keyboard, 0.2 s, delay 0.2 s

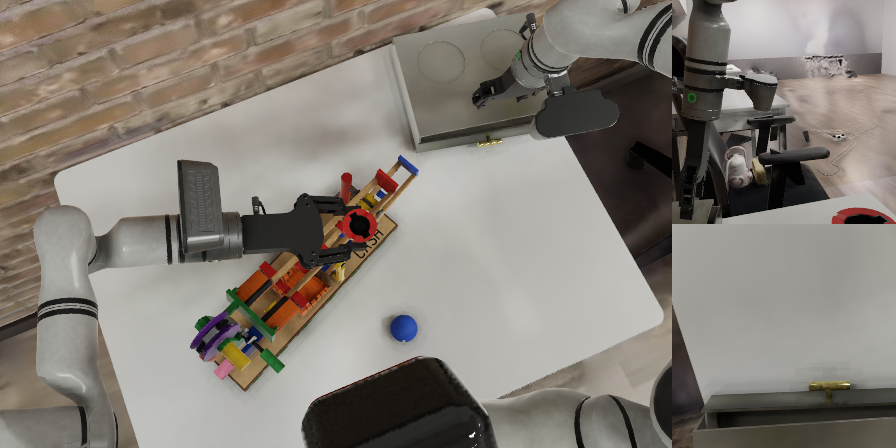R 247 868 443, -3 98 19, -98 1 -18, 55. L 19 760 211, 97 23 12, 12 2 -99, 39. Camera 990, 0 96 27, 100 0 0

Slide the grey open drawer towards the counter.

R> d4 f27 s15 k5 l1 L> f1 x39
